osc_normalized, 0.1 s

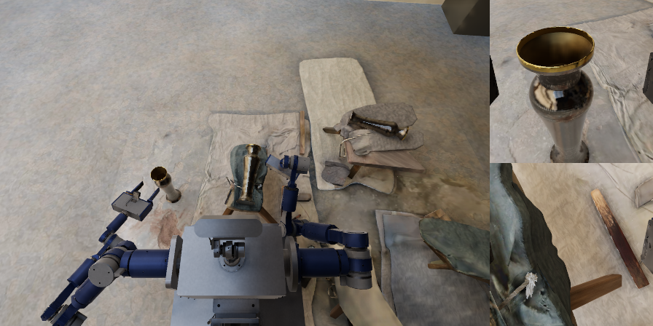R 473 -205 375, 34 -5 -94, -51 -85 -14, 86. L 409 453 343, 88 -34 -33, -37 -93 -3, 86. Camera -120 -44 1502, 50 1 -87, 0 -100 -1

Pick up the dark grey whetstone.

[-0.001, -0.016, -0.001, 0.001, -0.004, -0.018, -1.00, -0.002, -0.002, 0.022, 0.002, -0.002, -0.005, -1.00]
